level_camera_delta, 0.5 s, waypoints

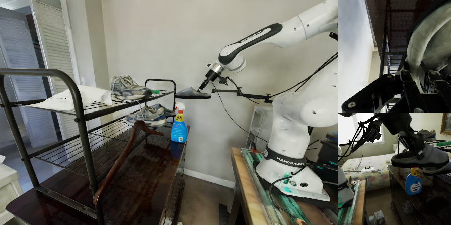R 223 72 842, -53 83 19, -33 1 -95, 18. Camera 405, 1 28 96, 100 -4 0

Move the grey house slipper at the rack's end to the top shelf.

R450433410502497508482
